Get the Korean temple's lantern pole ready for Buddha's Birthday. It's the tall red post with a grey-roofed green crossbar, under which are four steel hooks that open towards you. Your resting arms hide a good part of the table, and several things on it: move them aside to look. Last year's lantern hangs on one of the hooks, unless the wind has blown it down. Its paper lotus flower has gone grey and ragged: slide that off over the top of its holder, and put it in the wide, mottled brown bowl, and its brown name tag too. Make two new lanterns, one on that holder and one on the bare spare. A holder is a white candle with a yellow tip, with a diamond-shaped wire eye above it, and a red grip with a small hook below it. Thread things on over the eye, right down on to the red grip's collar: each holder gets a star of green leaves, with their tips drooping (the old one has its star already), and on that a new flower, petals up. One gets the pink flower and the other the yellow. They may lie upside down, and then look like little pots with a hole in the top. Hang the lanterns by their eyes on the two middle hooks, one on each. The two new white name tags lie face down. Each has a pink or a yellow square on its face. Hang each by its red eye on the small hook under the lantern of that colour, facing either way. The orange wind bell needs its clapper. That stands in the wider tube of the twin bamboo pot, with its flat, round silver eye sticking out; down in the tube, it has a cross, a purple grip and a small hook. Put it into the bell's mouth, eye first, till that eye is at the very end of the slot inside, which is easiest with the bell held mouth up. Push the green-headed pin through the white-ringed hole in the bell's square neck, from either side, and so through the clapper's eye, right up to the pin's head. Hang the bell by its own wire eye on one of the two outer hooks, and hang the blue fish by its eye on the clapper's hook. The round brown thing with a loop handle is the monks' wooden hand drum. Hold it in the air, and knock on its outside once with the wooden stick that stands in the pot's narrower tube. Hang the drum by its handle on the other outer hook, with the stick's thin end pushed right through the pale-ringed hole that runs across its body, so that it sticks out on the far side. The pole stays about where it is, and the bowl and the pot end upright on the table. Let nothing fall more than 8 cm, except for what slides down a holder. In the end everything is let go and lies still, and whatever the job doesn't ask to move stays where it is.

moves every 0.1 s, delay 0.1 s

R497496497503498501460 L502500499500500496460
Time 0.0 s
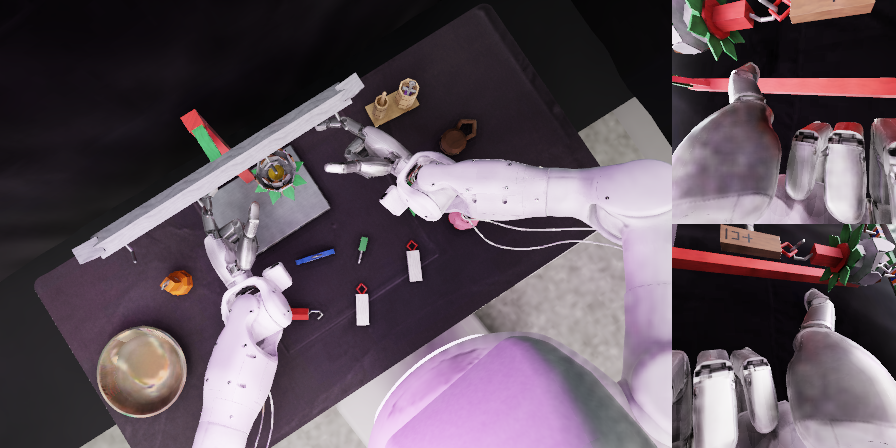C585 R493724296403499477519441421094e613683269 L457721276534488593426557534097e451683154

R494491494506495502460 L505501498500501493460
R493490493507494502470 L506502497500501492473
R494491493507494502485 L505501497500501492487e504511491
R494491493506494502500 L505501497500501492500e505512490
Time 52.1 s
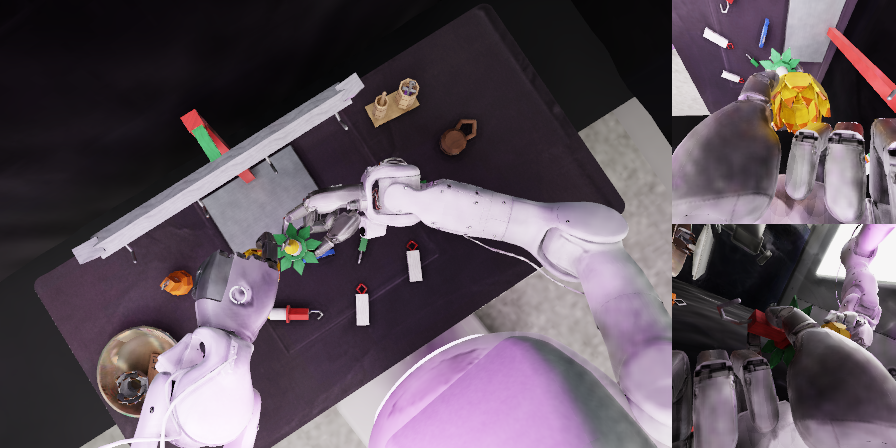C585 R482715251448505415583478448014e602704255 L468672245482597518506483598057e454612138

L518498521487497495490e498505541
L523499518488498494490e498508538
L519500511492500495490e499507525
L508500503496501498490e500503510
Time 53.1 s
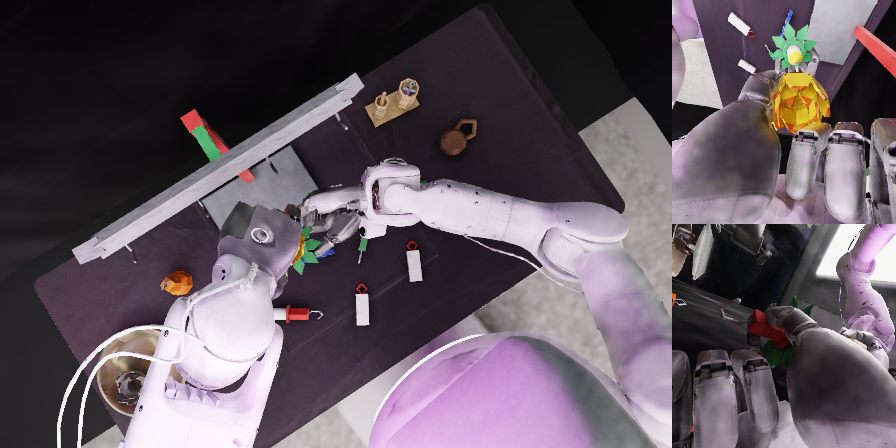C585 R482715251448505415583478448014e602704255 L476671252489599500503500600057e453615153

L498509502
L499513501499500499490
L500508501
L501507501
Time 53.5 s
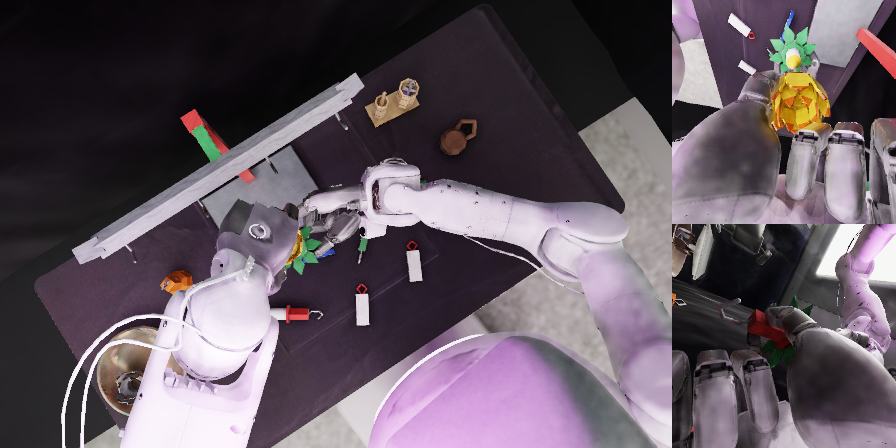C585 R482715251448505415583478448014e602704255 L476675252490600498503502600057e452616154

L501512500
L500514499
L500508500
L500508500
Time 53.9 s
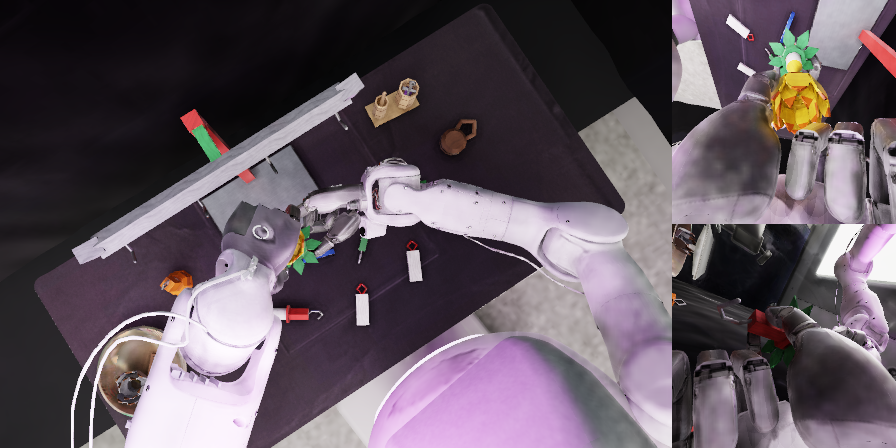C585 R482715251448505415583478448014e602704255 L476679252491600499503502600057e452617155

L500511500
L501511500
L501510500
L500509500
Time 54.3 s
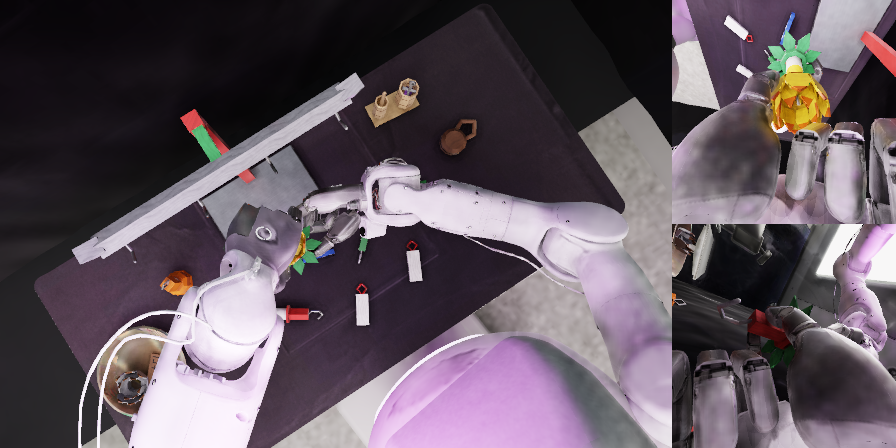C585 R482715251448505415583478448014e602704255 L477684252490600499503502600057e451619156

L500508500
L500507500
L500507500
L500506500
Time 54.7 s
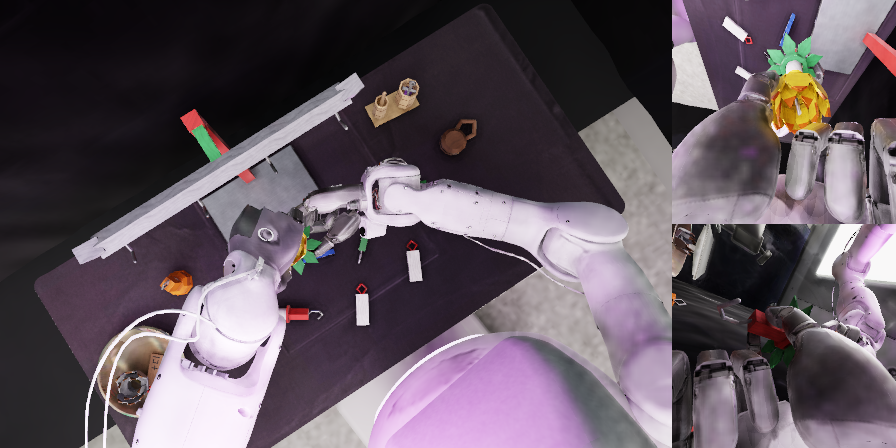C585 R482715251448505415583478448014e602704255 L477687252490600499503502600057e451620156

L500506500
L500504500
L500504500
L500504501
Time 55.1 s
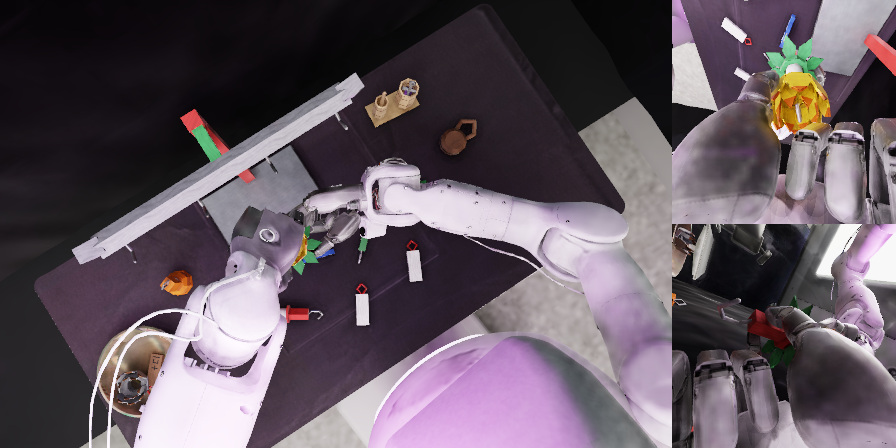C585 R482715251448505415583478448014e602704255 L477689252490600499503502600057e451620156

L500504501
L500504500
L500503500
L500503500
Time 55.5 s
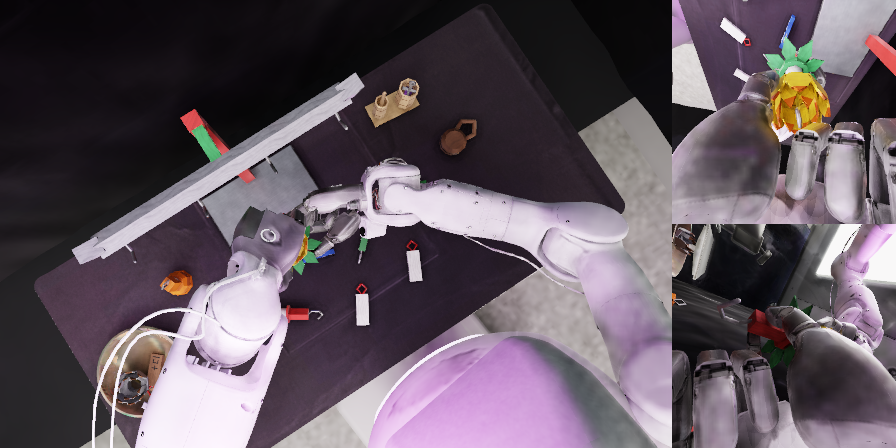C585 R482715251448505415583478448014e602704255 L477691252491600499503502600057e450621157

L500504500
L500504500
L500503500
L500503500
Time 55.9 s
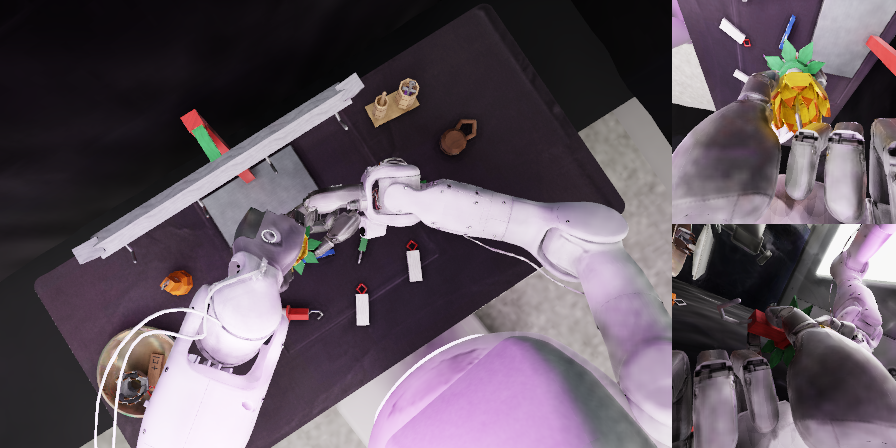C585 R482715251448505415583478448014e602704255 L477692252490600499503502600057e450621157

L500504500
L500504500
L500502501
hold
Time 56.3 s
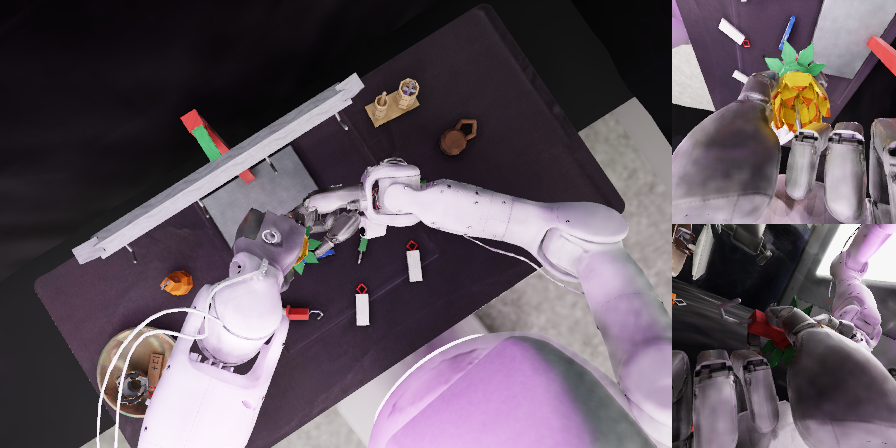C585 R482715251448505415583478448014e602704255 L477693252490600499503502600057e450622157

hold
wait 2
L500500500501500500529
L500500500501500500529
L500500500500500500516
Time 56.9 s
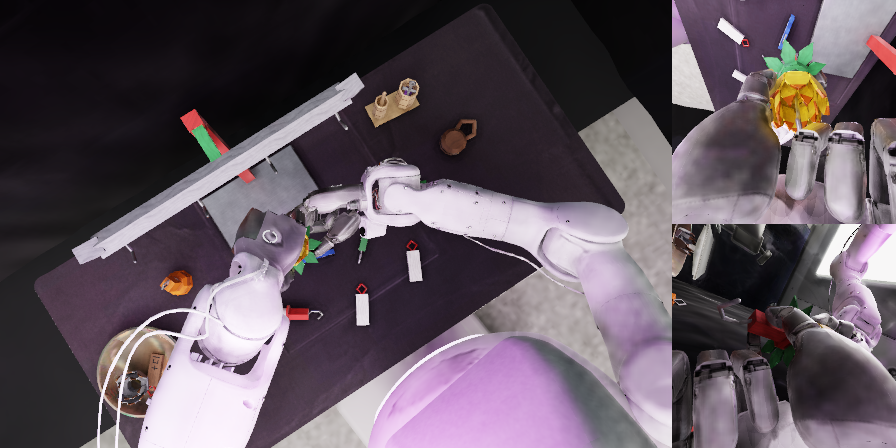C585 R482715251448505415583478448014e602704255 L477693252491600499503501600077e450622157

hold
hold
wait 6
L501491500
L502481500
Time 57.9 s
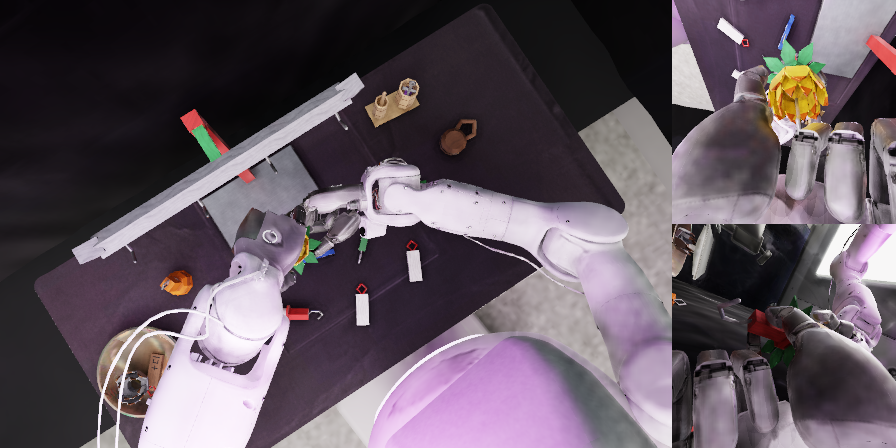C585 R482715251448505415583478448014e602704255 L477692252491600499503501600079e450621157

L503476501
L503474501
L501485500
L500497500
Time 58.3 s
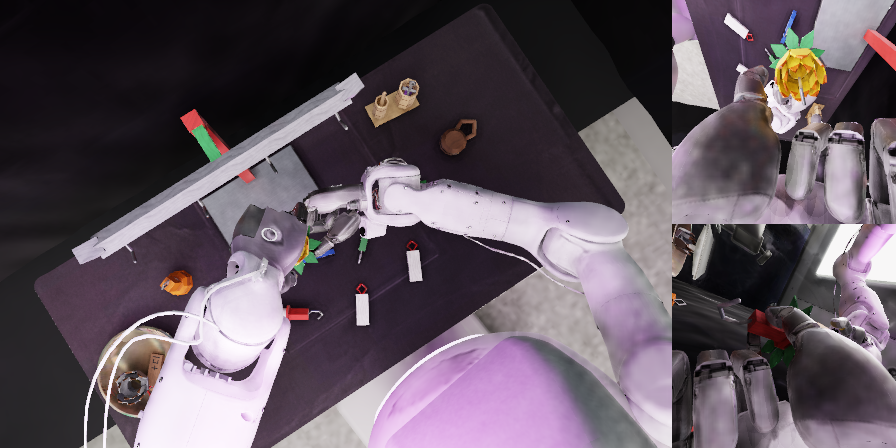C585 R482715251448505415583478448014e602704255 L478683252491600499503501600079e451619155

hold
hold
L489495498506501501500e497501487
L470484492519503504500e491506458
L465475486527506506500e490513439
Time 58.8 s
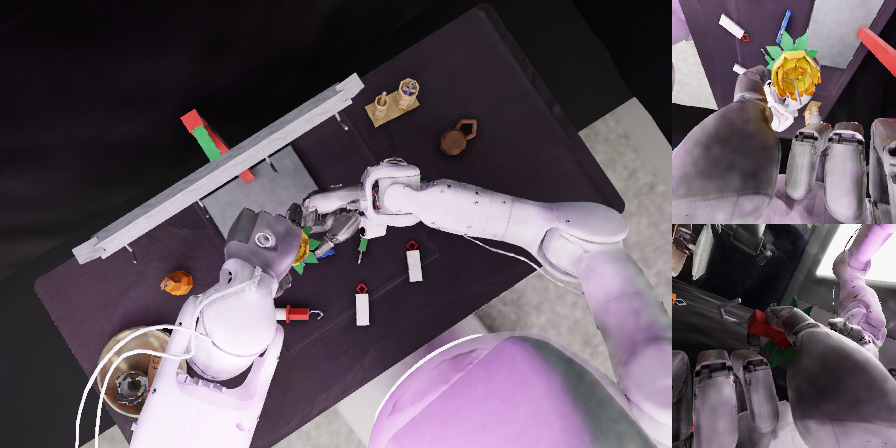C585 R482715251448505415583478448014e602704255 L472680251487598513506488599079e450620149

L478479486521506505500e495513452
L492491494509503502500e499507480
L499498499
hold
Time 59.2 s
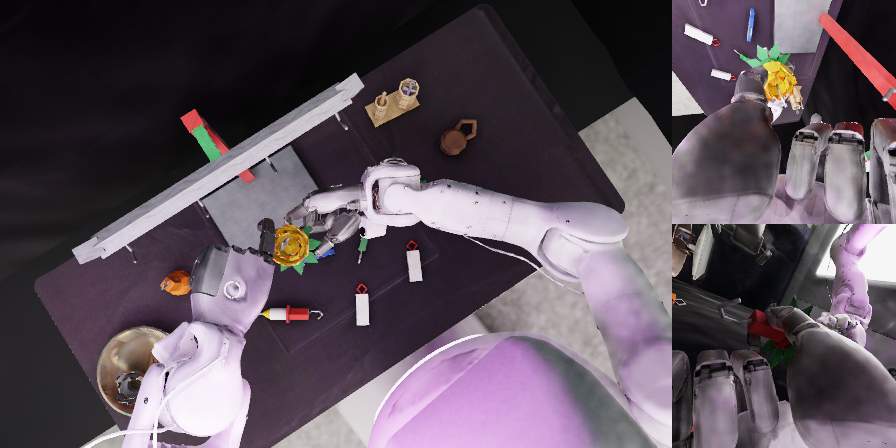C585 R482715251448505415583478448014e602704255 L466675248484594532512470595079e448624135

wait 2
L490514493494499499500e498506500
L471546474482496496500e493520497
L460568455474493494500e491529493
L470554459478493494500e494523493
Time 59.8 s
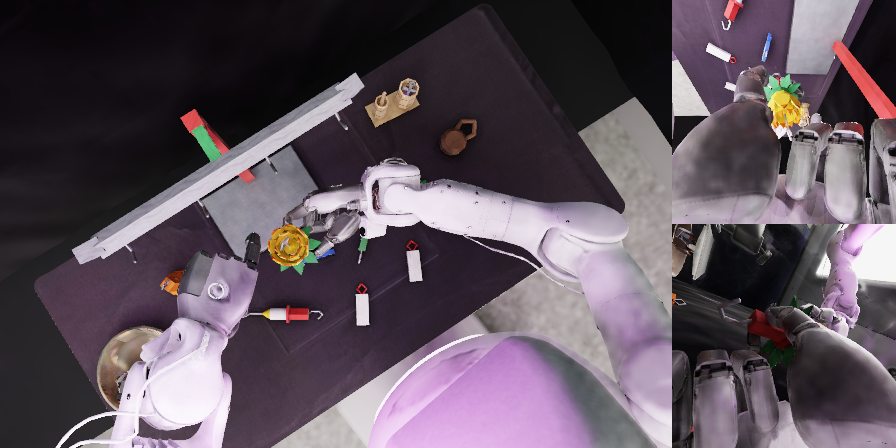C585 R482715251448505415583478448014e602704255 L456692236488599508506493600079e447628134

L489522482491497497500e498509497
L498504497
hold
hold
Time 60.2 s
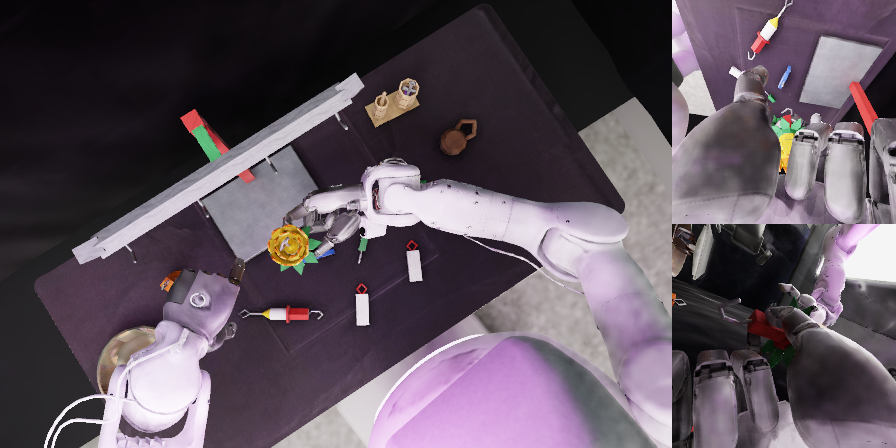C585 R482715251448505415583478448014e602704255 L453698232491600500503501600079e445632132

hold
R499497501500501501490e500498502
R496490503501503502490e500493507
R493483507502505504490e500487512
R491478511501508504490e500481516
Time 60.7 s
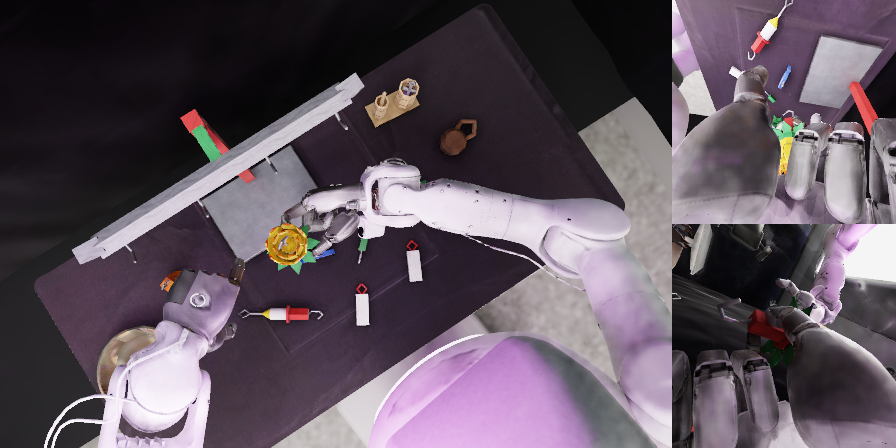C585 R480711252444504417581481445014e602700258 L453698232491600500503501600079e445632132

R492476515501510504490e502476519
R494479520502512504490e503473519
R497482524502514503490e504472518
R501487527501515501490e506472516
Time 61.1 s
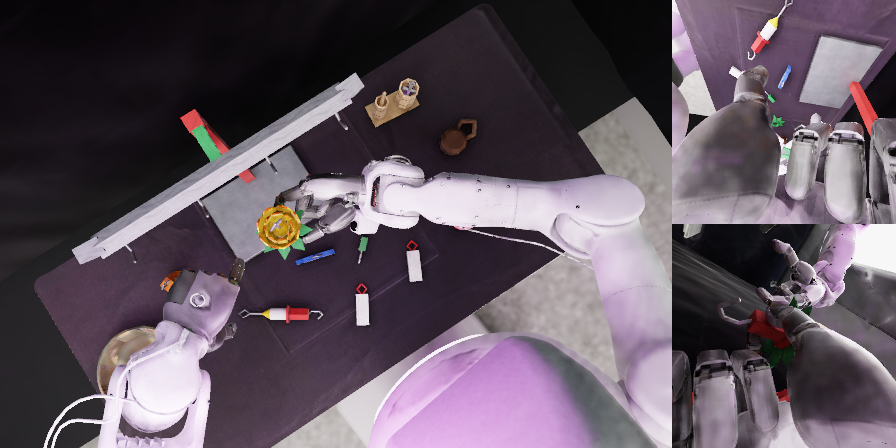C585 R477701261430502429570487430014e603690266 L453698232491600500503501600079e445632132

R504491529501516499490e507473514
R506494527501514499490e507477511
R506497523501511499490e505483507
R504499514501507499490e503490504
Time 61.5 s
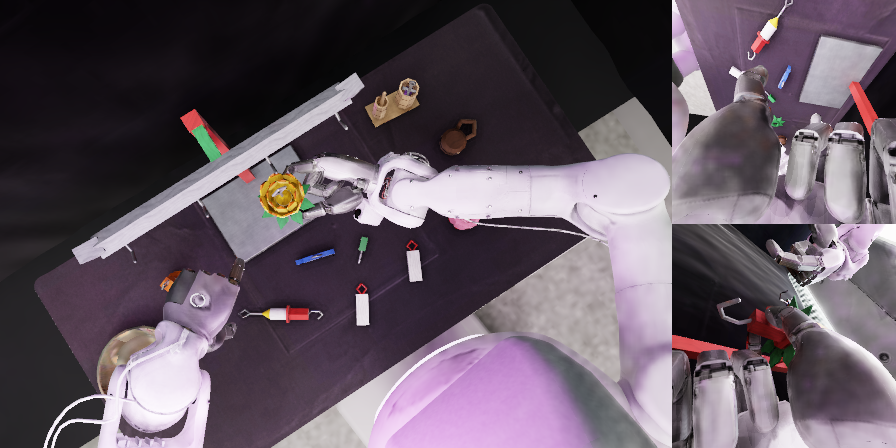C585 R479699272416503445554487417014e605681271 L453698232491600500503501600079e445632132

R502499505e502496501
hold
hold
hold
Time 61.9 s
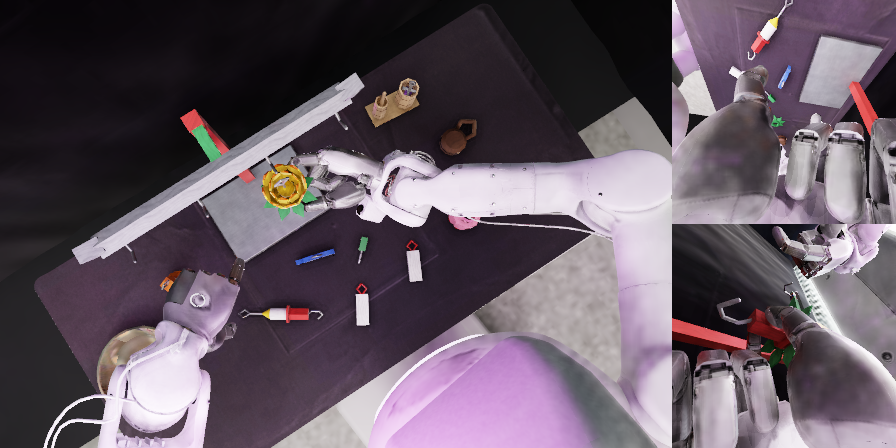C585 R479699274415504447552487416014e605679271 L453698232491600500503501600079e445632132

hold
R498501503
R496501506
R497501505
R497501505
R497501505
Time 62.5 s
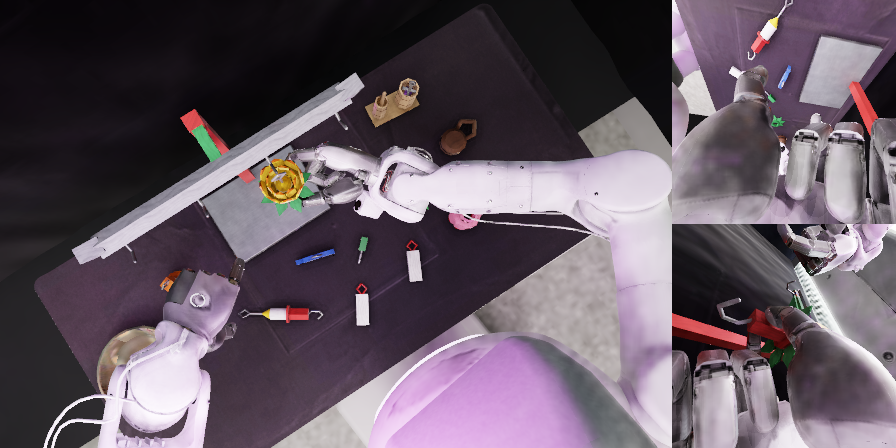C585 R478699276415504447552487416014e604680271 L453698232491600500503501600079e445632132

R497501504e499508497
R498500502e500509496
R499502502
R498503503
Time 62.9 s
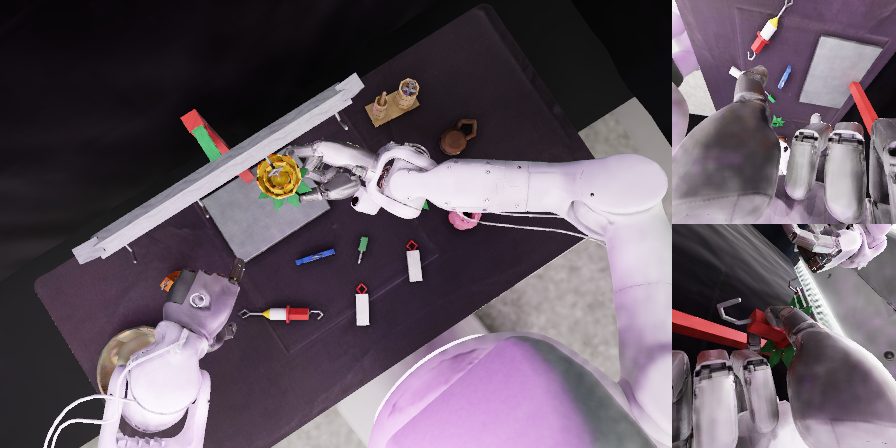C585 R477699277415504447552487416014e603681270 L453698232491600500503501600079e445632132

R498502502
R498501502
R498501502
R499501501
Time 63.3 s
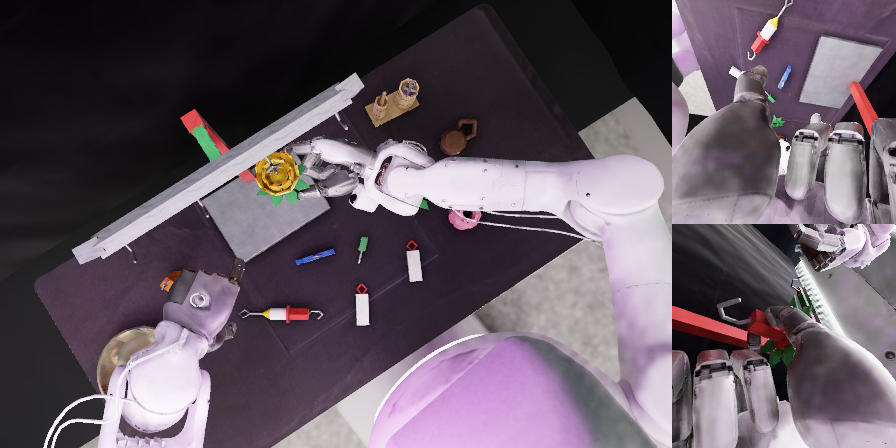C585 R476700279415504447552487416014e603682270 L453698232491600500503501600079e445632132

R499502502e500508496
R498502502e499509496
R498503501
R499502502
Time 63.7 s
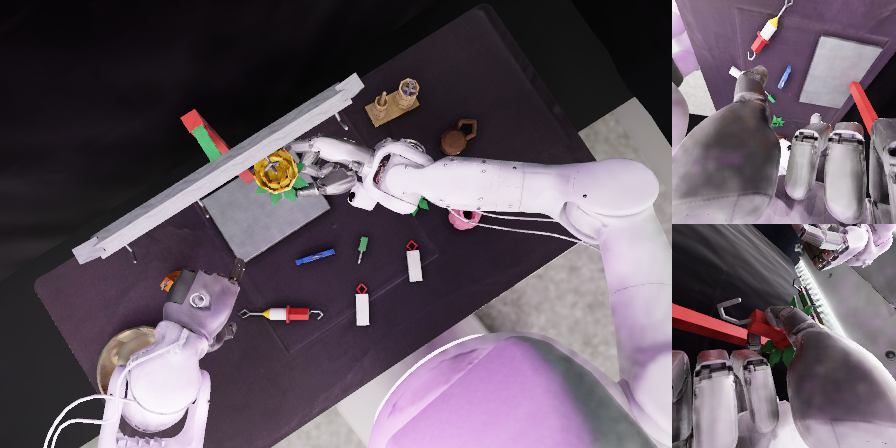C585 R475701279415504447552487416014e602684269 L453698232491600500503501600079e445632132

R499502501
R499502501
R499503501
R499503501
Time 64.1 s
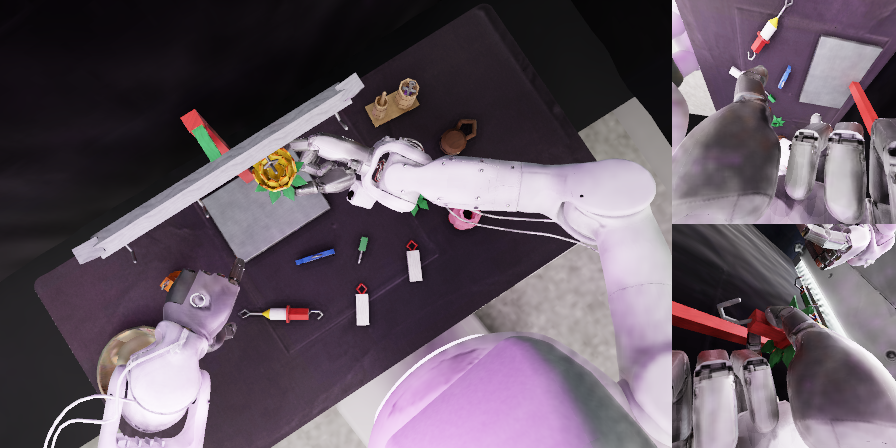C585 R475702280415504447552487416014e601685269 L453698232491600500503501600079e445632132

R499503500
Re501508496
Re501507496
hold
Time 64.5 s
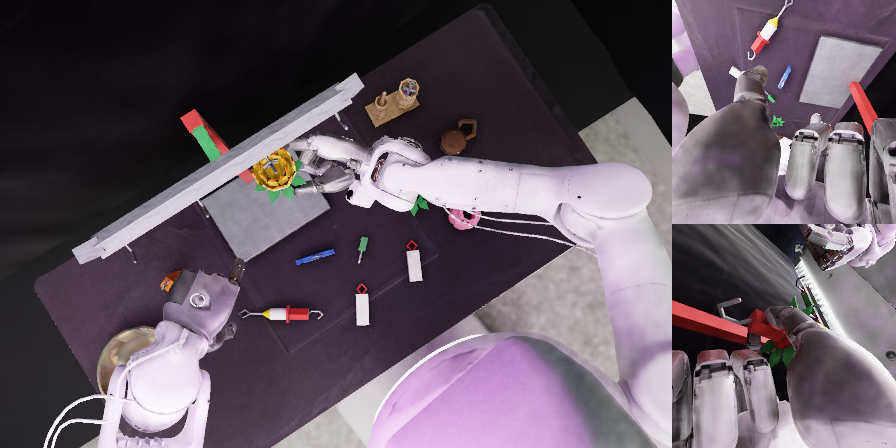C585 R475702280415504447552487416014e601686268 L453698232491600500503501600079e445632132

hold
hold
R500500500500500500525
R500500500500500500525
R500500500500500500516
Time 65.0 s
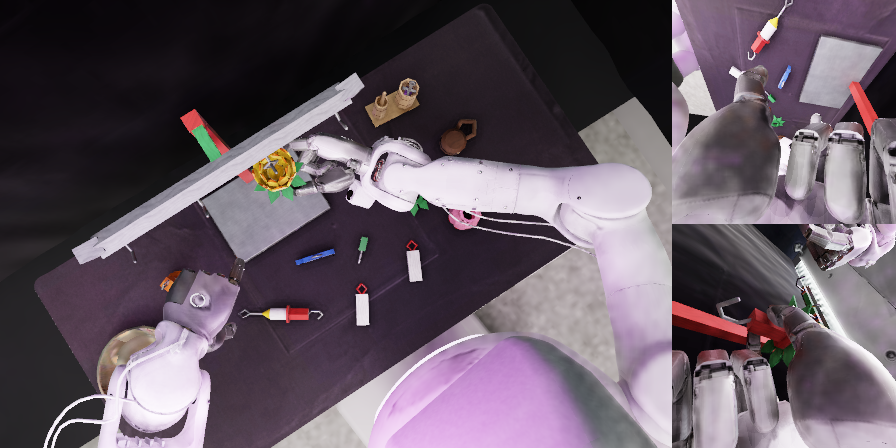C585 R475702280415504447552487416031e601687268 L453698232491600500503501600079e445632132

hold
hold
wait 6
R504502502
R507504504
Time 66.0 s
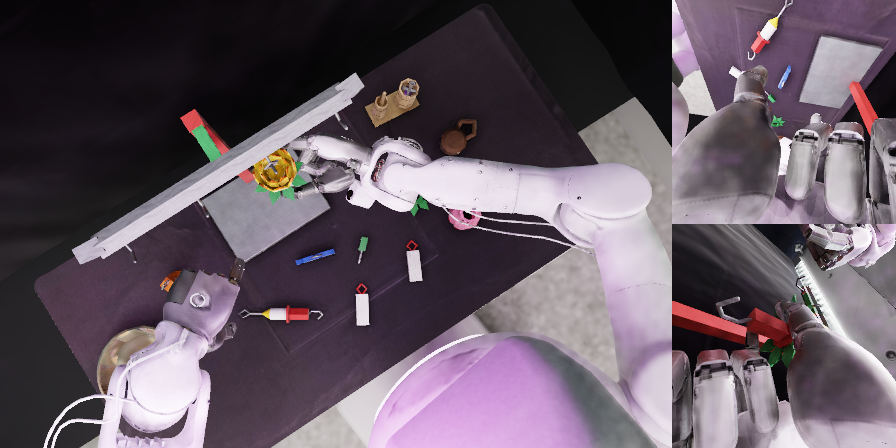C585 R475703281415504447552487416034e602687268 L453698232491600500503501600079e445632132

R507504504
R506504503
R506504503
R504502502
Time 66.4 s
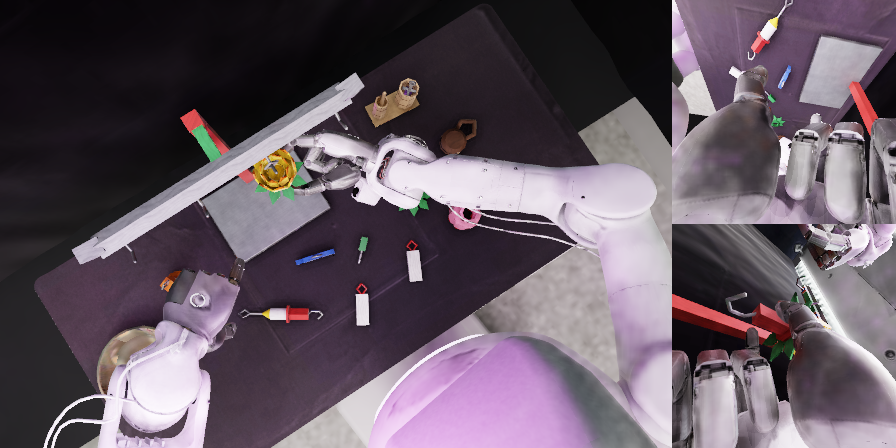C585 R478705282415504447552487416034e603687268 L453698232491600500503501600079e445632132

R503501502
R504502502e504507496
R505503502e505508495
R504503502
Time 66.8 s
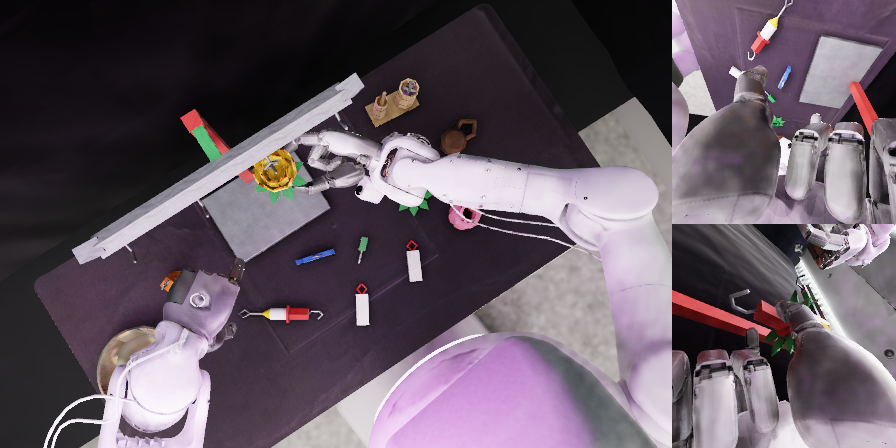C585 R480705283415504447552487416034e605688267 L453698232491600500503501600079e445632132

R503502502
R503502502
R503501501
R503501501
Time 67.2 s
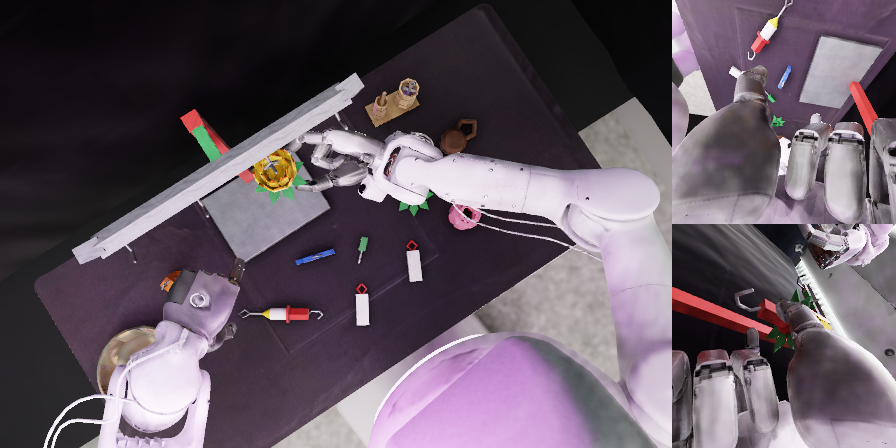C585 R481706284415504447552487416034e606689266 L453698232491600500503501600079e445632132

R503501501
R503502502e503507496
R503502502e503508495
R503502501
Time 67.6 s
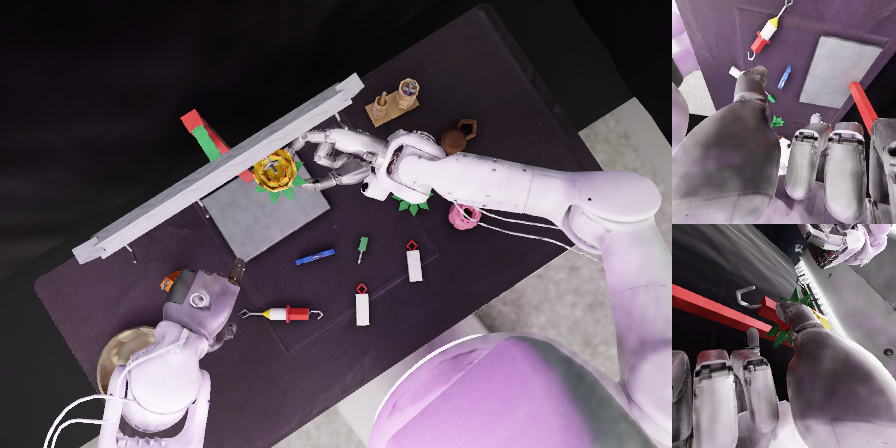C585 R482707285415504447552487416034e607690266 L453698232491600500503501600079e445632132

R503501501
R502501500
R501499500500500500520
R500497500500500500520
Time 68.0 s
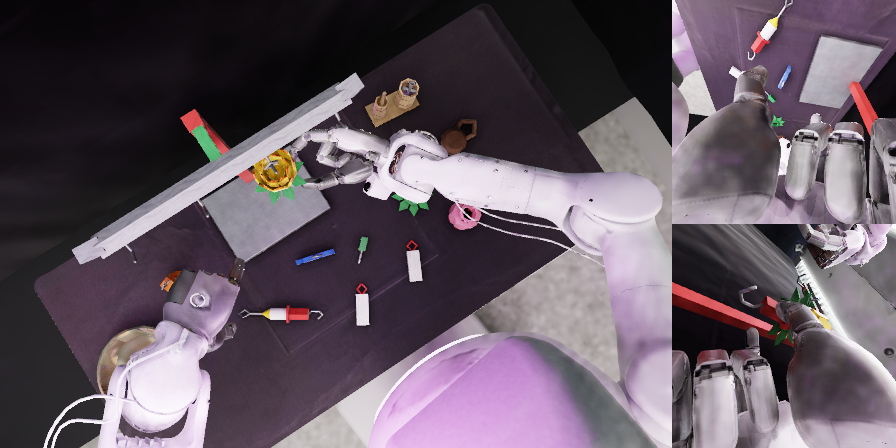C585 R483707285415504447552487416044e607691265 L453698232491600500503501600079e445632132

R500498500500500500510
hold
hold
hold
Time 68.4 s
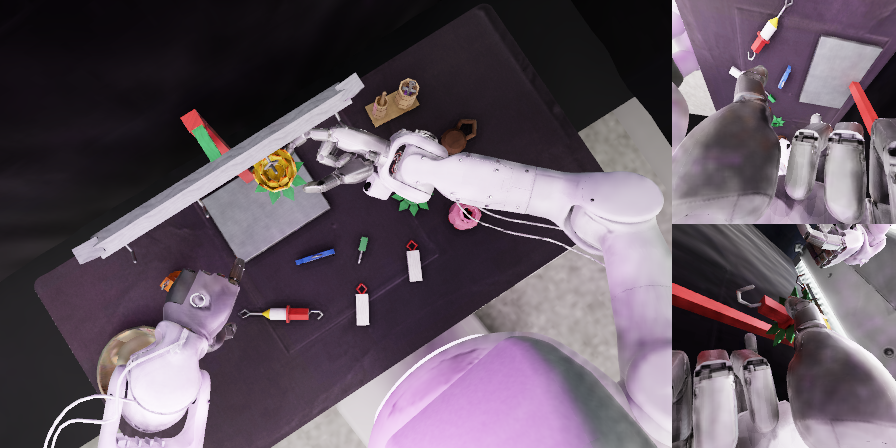C585 R483707285415504447552487416054e608690266 L453698232491600500503501600079e445632132

R501501499502499499500e501498501
R505506495508497495500e505493504
R512513490515494491500e511486507
R520520489520492487500e516480508
R528527491524491484500e520477508
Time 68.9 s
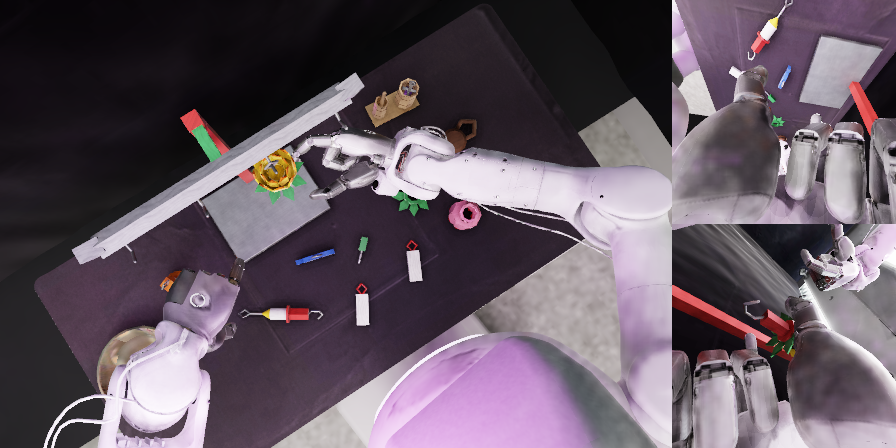C585 R488712281422526443558497419054e612685268 L453698232491600500503501600079e445632132

R536531495526491483500e523475506
R542533499526491483500e524474504
R545532502524492484500e524475502
R545529504521494485500e523478499
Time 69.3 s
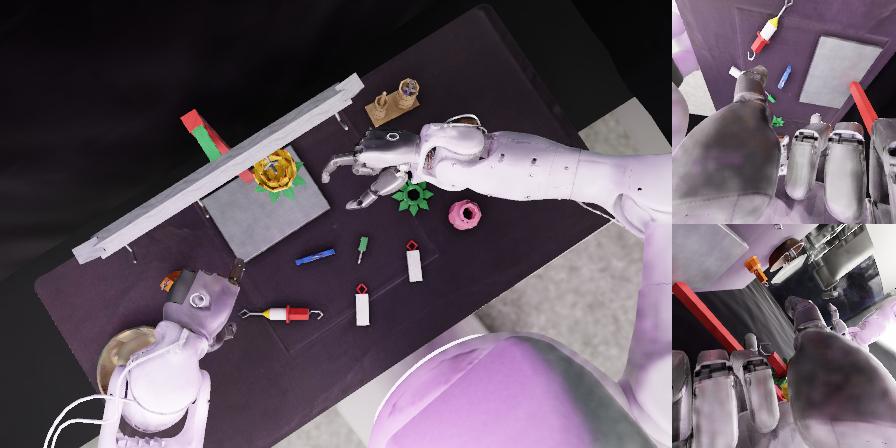C585 R506727280441565452570511430054e622675270 L453698232491600500503501600079e445632132

R540524506517495487500e520483498
R531517505512496491500e515488497
R519509503507498495500e509493498
R507503501503499498500e503497499
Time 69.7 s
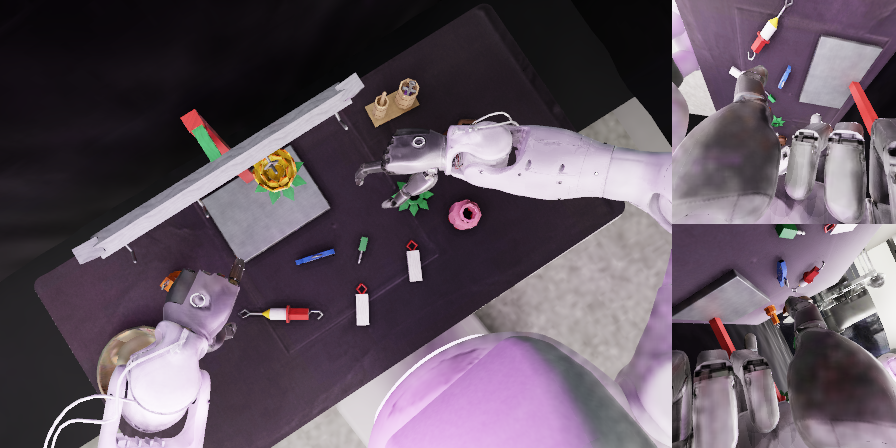C585 R520735282454581463576514436054e628669269 L453698232491600500503501600079e445632132

hold
hold
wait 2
R503506497502498498500e499499501
R511519491507493492500e498494502
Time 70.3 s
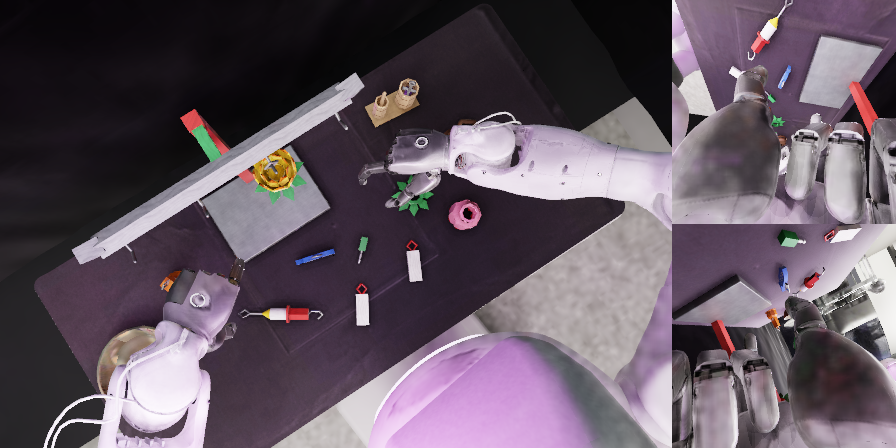C585 R520736281457583464577514438054e629667269 L453698232491600500503501600079e445632132

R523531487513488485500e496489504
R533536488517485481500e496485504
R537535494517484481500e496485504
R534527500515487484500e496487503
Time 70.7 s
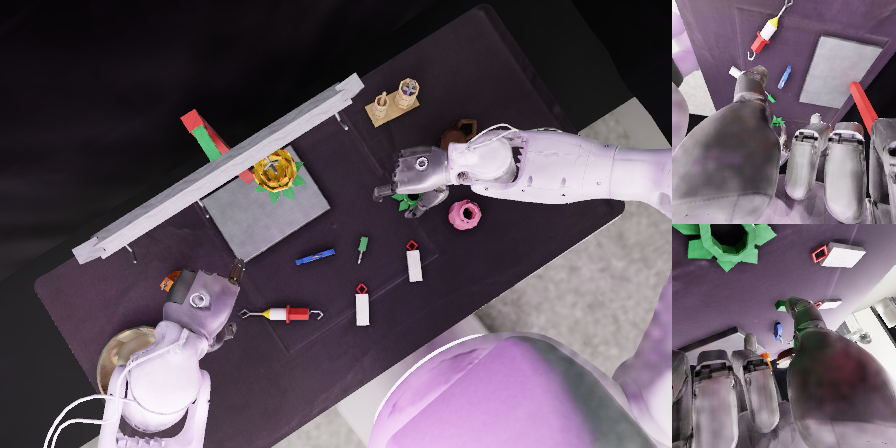C585 R534751277487597479591503459054e627663271 L453698232491600500503501600079e445632132

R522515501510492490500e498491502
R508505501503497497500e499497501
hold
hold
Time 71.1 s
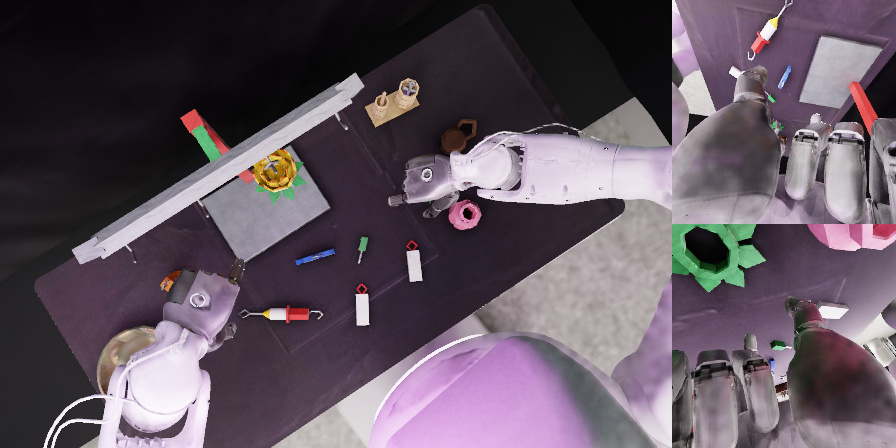C585 R540755277496599487594499465054e627660271 L453698232491600500503501600079e445632132

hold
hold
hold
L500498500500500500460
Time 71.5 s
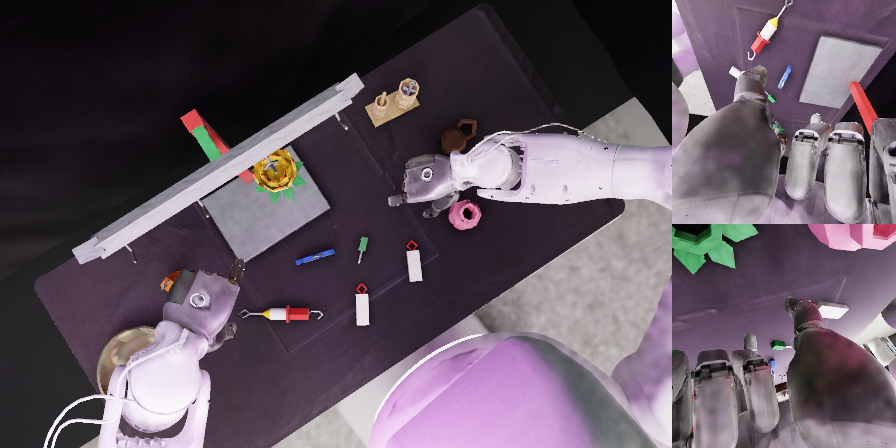C585 R540755277496599487594499465054e627660271 L453698232491600500503501600079e445632132

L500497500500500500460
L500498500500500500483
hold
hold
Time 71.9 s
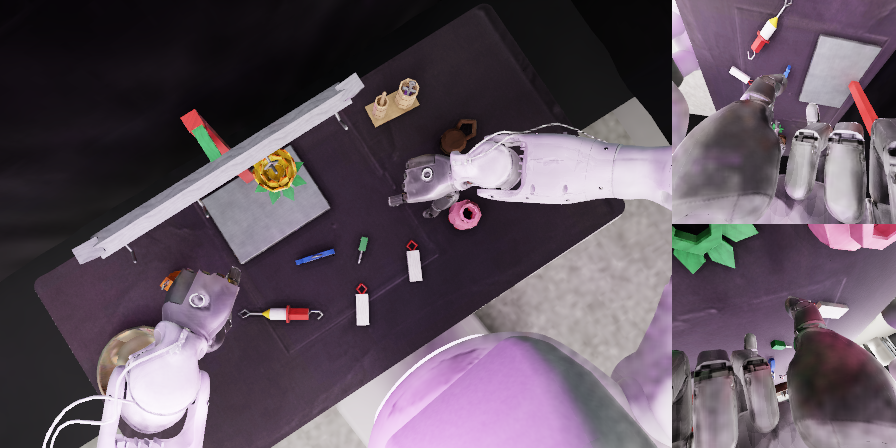C585 R540755277496599487594499465054e627660271 L453697232491600500503500600038e445632134

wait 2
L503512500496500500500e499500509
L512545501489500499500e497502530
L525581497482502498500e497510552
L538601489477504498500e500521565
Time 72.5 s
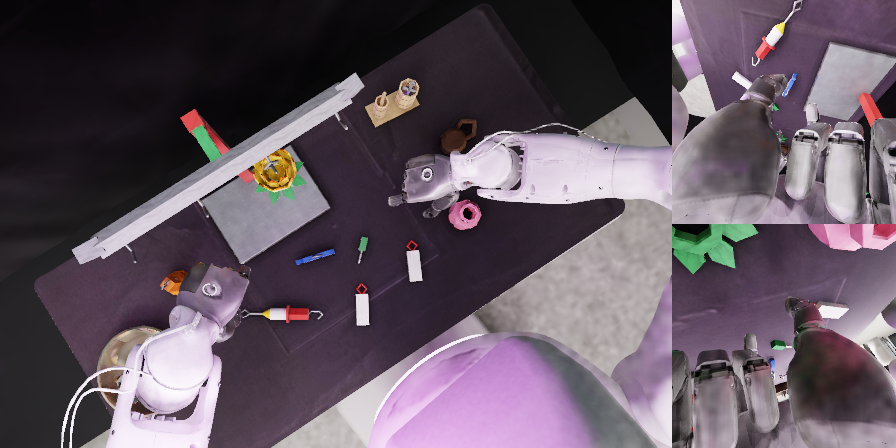C585 R540755277496599487594499465054e627660271 L458716231492598484504516599038e445635145

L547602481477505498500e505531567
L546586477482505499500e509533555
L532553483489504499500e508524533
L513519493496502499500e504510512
